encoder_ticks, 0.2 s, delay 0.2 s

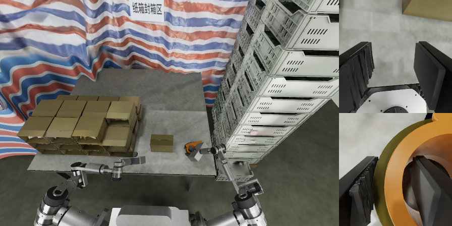R joints 124 -72 -93 -76 52 76 -33, 489 -217 40, 32 46 -83, 82 -57 0, 30. L joints 41 77 -31 -114 -24 93 -99, 388 139 128, 46 -23 -86, 0 -97 26, 40. Camera -76 -65 1245, 62 1 -78, 3 -100 1
3461,1229,993,1183,2637,2908,1676,30,2510,2928,1697,748,1770,3107,926,40

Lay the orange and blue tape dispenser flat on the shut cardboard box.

3468,1233,997,1167,2637,2929,1689,0,2510,2927,1697,748,1770,3107,926,39
